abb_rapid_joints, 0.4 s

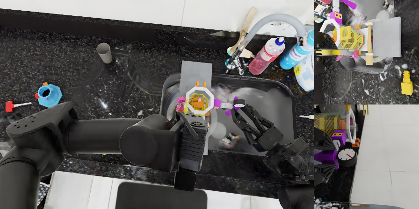R joints 4 -37 27 -68 -38 -44 37, 420 -197 124, 70 71 0, 71 -70 0, 26. L joints -46 25 -72 -125 -67 -12 -104, 349 -16 201, 49 0 -87, 1 100 0, 9. Camera 160 48 884, 31 4 -95, 12 -99 0
T_ROB_R: MoveAbsJ [3.8,-36.5,27.4,-68.1,-38.3,-43.9,36.9], vmax, fine, tool0;
T_ROB_R: g_MoveTo 25.7;
T_ROB_L: MoveAbsJ [-46.1,25.4,-72.5,-124.9,-67.5,-12.3,-103.6], vmax, fine, tool0;
T_ROB_L: g_MoveTo 9.5;

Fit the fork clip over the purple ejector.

T_ROB_R: g_MoveTo 11.3;
T_ROB_L: MoveAbsJ [-56.0,17.4,-86.0,-120.2,-67.1,1.0,-103.6], vmax, fine, tool0;
T_ROB_L: g_MoveTo 0.0;
